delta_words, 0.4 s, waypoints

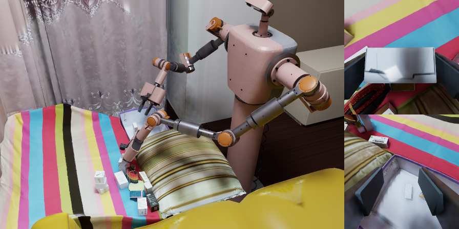R -163 990 1479, -46 71 -54, -76 0 65, 45. L -235 1051 1144, -51 85 8, 16 0 99, 77. Camera 1122, 0 56 83, 100 0 0

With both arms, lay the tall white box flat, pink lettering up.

R right 0 tipaway 0 open 1 L up 1 away 1 tipaway 0 close 12
